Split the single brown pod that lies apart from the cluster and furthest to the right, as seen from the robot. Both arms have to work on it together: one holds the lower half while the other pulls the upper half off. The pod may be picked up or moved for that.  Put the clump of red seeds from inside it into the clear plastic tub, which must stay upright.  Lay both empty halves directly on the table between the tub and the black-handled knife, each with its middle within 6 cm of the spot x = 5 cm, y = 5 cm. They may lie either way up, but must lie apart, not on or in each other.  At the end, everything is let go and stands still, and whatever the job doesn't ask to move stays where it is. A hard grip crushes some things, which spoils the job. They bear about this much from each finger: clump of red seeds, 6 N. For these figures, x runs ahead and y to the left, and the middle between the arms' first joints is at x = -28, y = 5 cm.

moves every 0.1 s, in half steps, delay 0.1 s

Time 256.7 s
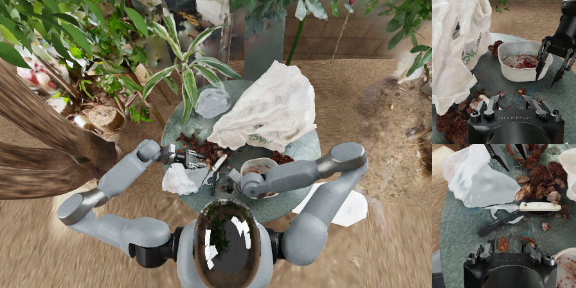C566 R509805328466590526562501578040e617700318 L486789351581559503504500400041e371728278

hold
hold
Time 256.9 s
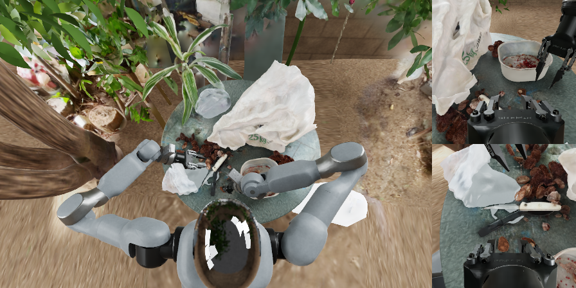C566 R509805328466590526562501578040e617700318 L486789351581559503504500400041e371728278

hold
hold
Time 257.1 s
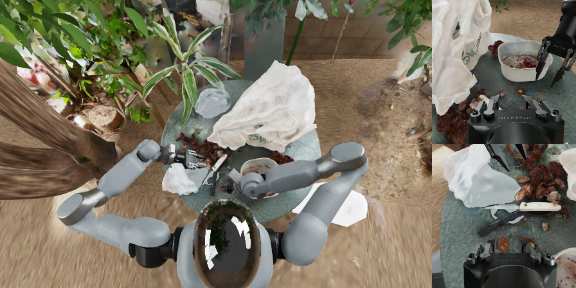C566 R509805328466590526562501578040e617700318 L486789351581559503504500400041e371728278

done
